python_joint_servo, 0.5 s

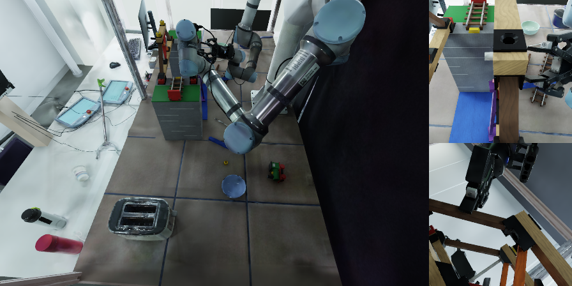R joints 17 -41 76 30 38 -72, 503 17 432, 83 41 39, -9 -59 81, 48. L joints -66 -127 -102 -126 -152 2, 542 156 450, 5 -66 -75, -100 -7 0, 20. Camera 384 1118 1019, 2 -57 -82, -100 -5 1
right.servo_j([0.293, -0.712, 1.323, 0.528, 0.662, -1.261])
right.gripper.move(0.048)
left.servo_j([-1.155, -2.220, -1.782, -2.191, -2.651, 0.038])
left.gripper.move(0.020)

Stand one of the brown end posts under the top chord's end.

left.servo_j([-1.149, -2.212, -1.763, -2.282, -2.641, -0.014])
left.gripper.move(0.000)
